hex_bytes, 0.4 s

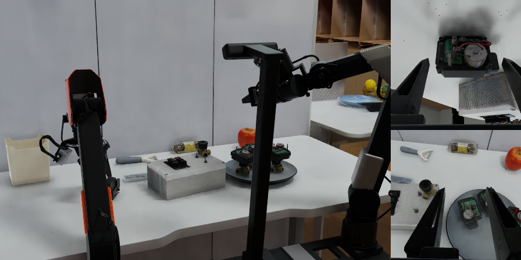R 155 277 1329, -49 34 80, 86 0 52, 44. L -248 477 1235, 33 94 -4, 12 0 99, 82. Camera 528, 0 26 96, 100 0 0

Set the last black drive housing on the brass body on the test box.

8008008008008008008667F97FD89B7D880F7E81F1
